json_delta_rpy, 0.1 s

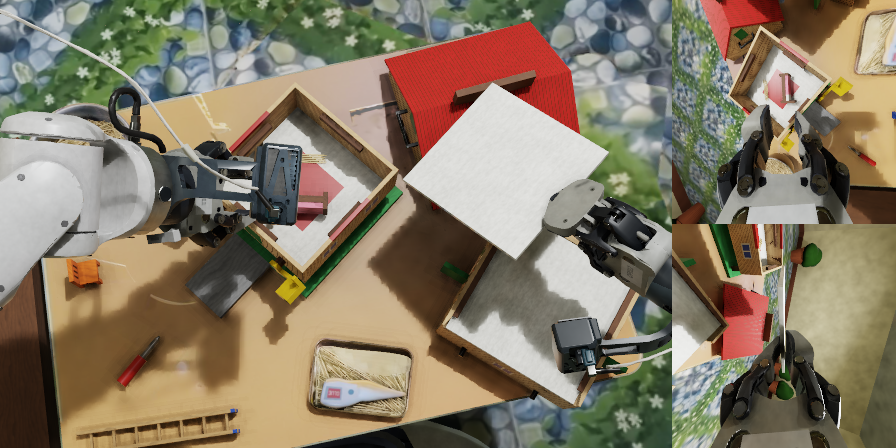R 345 -229 196, 73 61 -30, 22 20 95, 5. L 407 56 152, 12 -58 -81, -94 20 -28, 29. Camera 164 8 949, 25 -4 -97, -14 -99 0

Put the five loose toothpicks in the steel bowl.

{"right": {"grip": 0.00}, "left": {"position": {"x": 2.2, "y": -1.0, "z": -1.3}, "rotation": {"roll": 0.7, "pitch": -1.7, "yaw": -5.2}, "grip": 0.24}}
